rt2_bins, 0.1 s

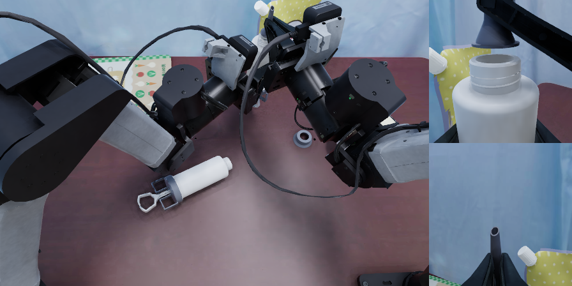R 371 -72 240, 90 40 17, 40 -92 0, 8. L 380 -69 161, 64 -76 10, -77 -64 0, 43. Camera -27 47 584, 49 -5 -87, -5 -100 3

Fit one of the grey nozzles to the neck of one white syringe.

0 128 128 128 128 128 128 247 128 128 128 128 128 128 174
